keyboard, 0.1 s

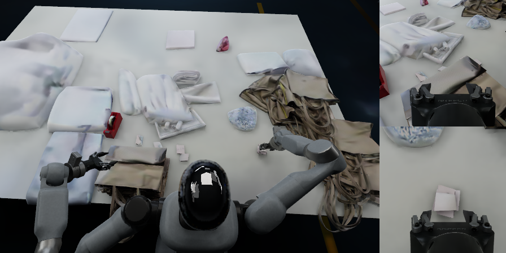R 538 1268 648, 1 97 25, 100 0 -4, 68. L -399 1023 471, 48 65 59, 78 0 -63, 76. Camera 1343, 1 84 55, 100 -2 0

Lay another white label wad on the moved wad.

R> r3 s5 L> d2 f1 w1 e1 x1
